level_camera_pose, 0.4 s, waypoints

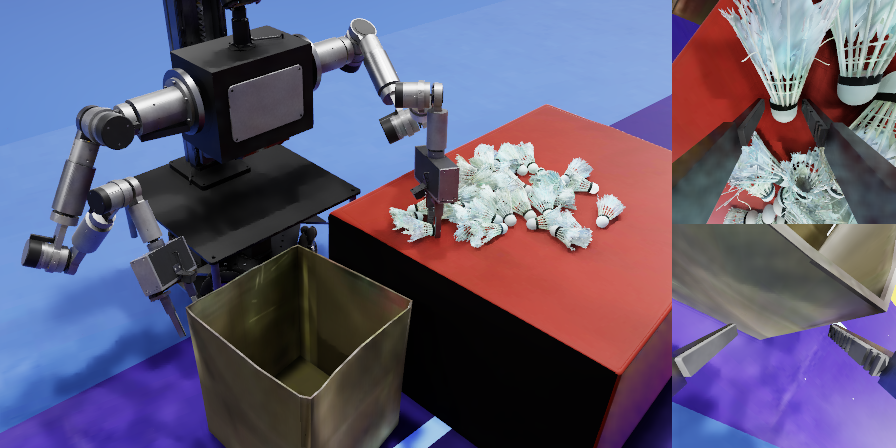R -308 985 1069, 39 83 -41, -24 -34 -91, 92. L 222 874 1260, 3 99 -16, -22 16 96, 39. Camera 1318, 0 56 83, 100 0 0
R423746517539583459476466409092 L556718565503599484478516596039

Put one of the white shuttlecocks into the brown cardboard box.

L556718565503599484478516596033
